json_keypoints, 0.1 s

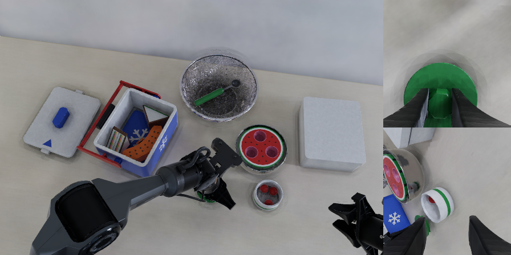R 277 -291 112, 46 57 -68, -56 -41 -72, 40. L 325 -1 40, 21 -14 -97, -59 -81 -1, 22. Camera 8 -3 963, 45 7 -89, 16 -99 0
{"right": {"points": [221.6, -358.8, 194.1, 293.7, -278.3, 134.0, 260.3, -303.1, 90.7]}, "left": {"points": [299.7, 15.2, 156.6, 312.2, -18.3, 40.1, 336.9, 15.4, 40.6]}}

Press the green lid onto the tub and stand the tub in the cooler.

{"right": {"points": [221.6, -358.8, 194.2, 293.8, -278.3, 134.1, 260.3, -303.1, 90.7]}, "left": {"points": [298.3, -39.2, 202.6, 318.5, -73.7, 88.3, 336.9, -48.1, 88.2]}}
